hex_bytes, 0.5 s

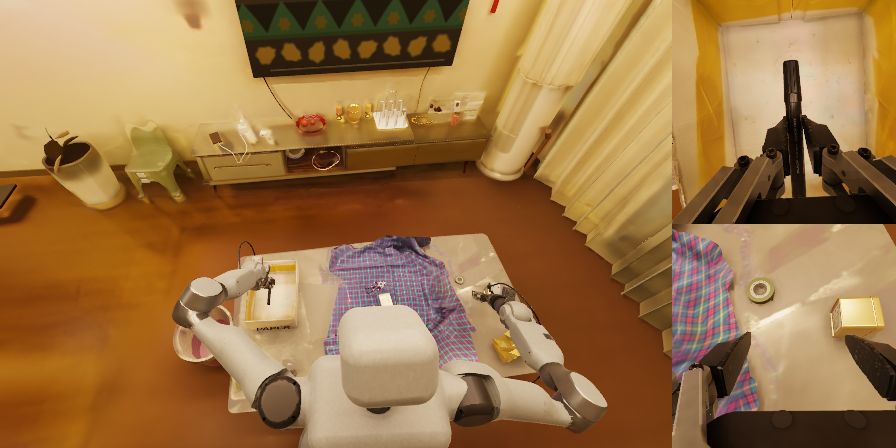R 641 1323 624, 5 78 63, 99 4 -13, 83. L -356 1312 661, 0 97 24, 100 -1 4, 13. Camera 1427, -2 78 62, 100 3 0

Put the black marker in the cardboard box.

80BA3C8F27A478A82A2C87567A9A81800800800FFF
